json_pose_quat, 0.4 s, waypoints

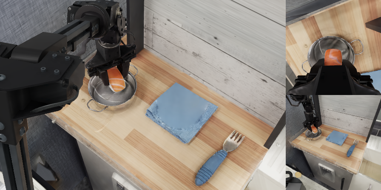R 309 152 62, -1 -1 -100, 94 -33 -1, 29. Camera 21 -163 608, 44 36 -82, 64 -77 0
{"arm": {"position": [0.309, 0.152, 0.062], "rotation": [0.000, 0.816, 0.579, -0.007], "gripper": 0.029}}

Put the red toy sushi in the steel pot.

{"arm": {"position": [0.305, 0.152, 0.031], "rotation": [-0.003, 0.816, 0.578, -0.008], "gripper": 0.000}}
